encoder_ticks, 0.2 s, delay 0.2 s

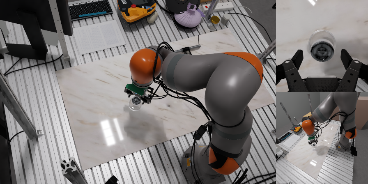R joints 31 26 -1 -104 -1 50 78, 424 237 91, 1 0 -100, -72 -69 0, 80. Camera -64 549 1348, 38 -24 -90, -33 -94 11
2397,2346,2038,870,2033,2617,2935,80

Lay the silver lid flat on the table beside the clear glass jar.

2410,2350,2024,865,2040,2608,3000,70
